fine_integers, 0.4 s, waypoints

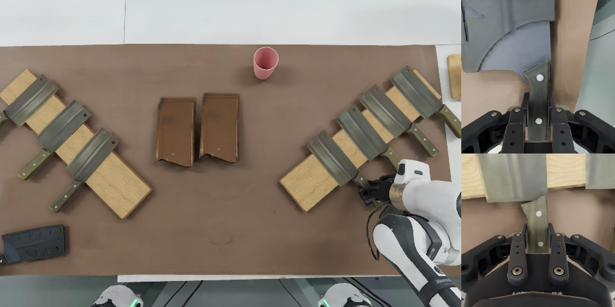R 423 -443 34, 11 8 -99, 54 -84 -1, 31. L 193 760 17, 3 -13 -99, -99 -16 -1, 24. Camera 436 -8 860, 12 0 -99, -1 -100 0
42293,-44301,3391,-29672,-8704,-1958,3149,19339,75973,1734,23275,-19772,1683,2370

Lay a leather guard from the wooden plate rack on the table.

42297,-44303,3395,-29673,-8701,-1973,0,19272,75592,1606,23324,-19685,1417,6354
